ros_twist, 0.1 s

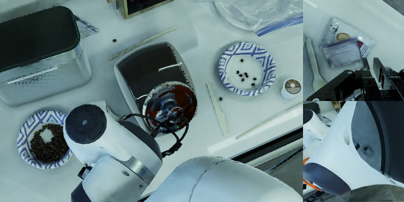R 322 376 82, 3 1 -100, -81 58 -2, 15. Camera 105 267 1118, 33 0 -94, -1 -100 0

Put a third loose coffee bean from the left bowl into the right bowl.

twist: {linear: {x: 0.041, y: 0.138, z: 0.002}, angular: {x: 0.00, y: 0.01, z: 0.64}}
gripper: {position: 0.015}
